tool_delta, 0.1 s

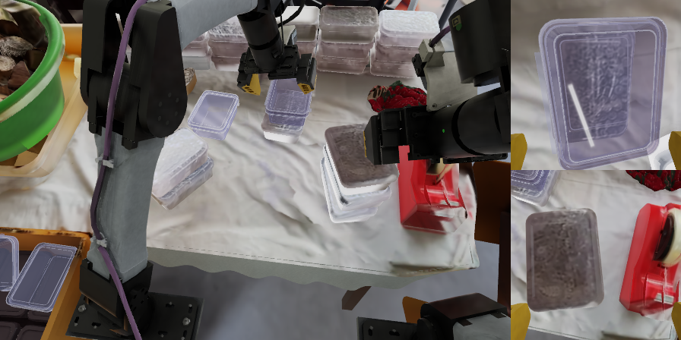R 199 347 290, -3 82 57, 100 1 5, 93. L 28 446 524, 24 96 13, 95 -20 -25, 92. Camera 566, -4 81 58, 100 5 0

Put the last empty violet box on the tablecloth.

R500500500500500500501 L501502517500500500501
